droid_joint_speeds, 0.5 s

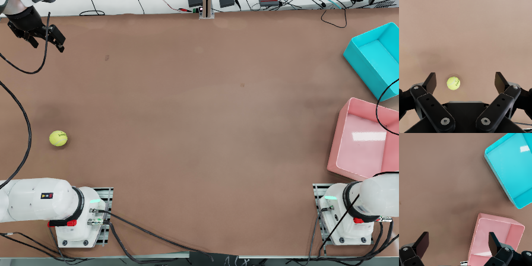R joints 4 3 -6 -89 1 88 10, 552 -536 445, -8 1 -100, -20 -98 1, 88. L joints 3 -9 -2 -118 3 106 11, 495 543 358, -4 6 -100, -20 -98 -5, 88. Camera -49 28 1024, 33 2 -95, -1 -100 -2

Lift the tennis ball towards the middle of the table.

[0.00, 0.00, 0.00, 0.00, 0.00, 0.00, 0.00, 0.01, 0.13, -0.30, 0.18, -0.71, 0.10, 0.34, 0.28, 0.00]
